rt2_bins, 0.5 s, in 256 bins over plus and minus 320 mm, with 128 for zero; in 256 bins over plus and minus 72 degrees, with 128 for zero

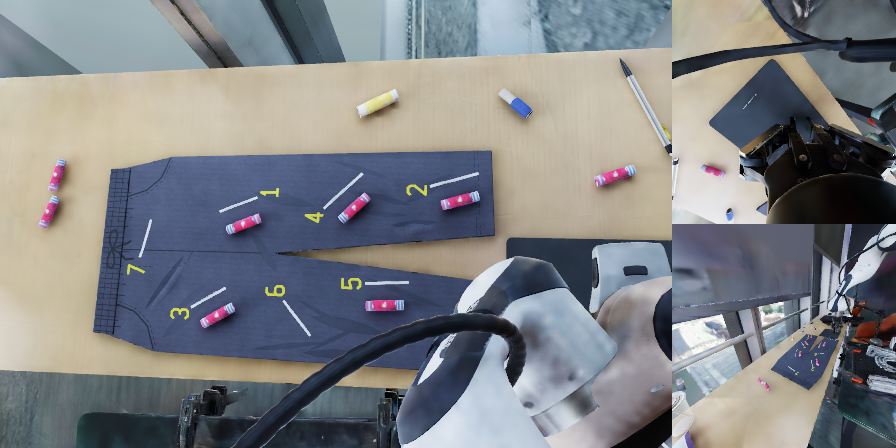R 462 -366 17, -2 1 -100, -75 66 2, 20. Camera 454 -191 850, 17 18 -97, 5 -98 -17

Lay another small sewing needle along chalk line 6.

0 128 128 128 128 128 129 255
